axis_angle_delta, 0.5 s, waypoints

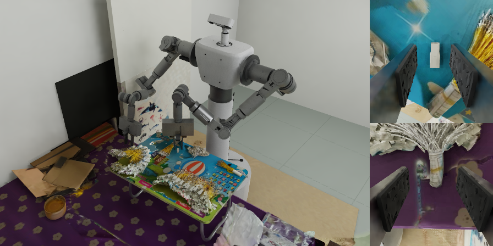R 434 -416 88, 23 2 -97, 9 -100 0, 45. L 452 58 322, 0 0 -100, 68 -74 0, 31. Camera 1498 1049 1466, -61 -55 -56, -67 74 0

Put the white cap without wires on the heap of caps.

right position: 0.3 -0.2 0.1; rotation: -0.73 0.67 -0.13 0.4; gripper: 4.4
left position: -0.5 -0.9 -2.1; rotation: 0.06 -0.11 -0.99 1.1; gripper: 3.0
